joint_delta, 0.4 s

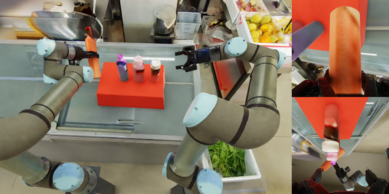R joints 65 -77 84 -50 -30 -145, 563 -166 376, 2 94 -33, -100 0 -7, 88. L joints 85 -85 108 -153 -109 -6, 639 304 313, 58 -37 -73, 19 93 -32, 57. Camera -90 -43 1056, 53 3 -85, 5 -100 0

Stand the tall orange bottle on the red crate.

L507571534283434546460
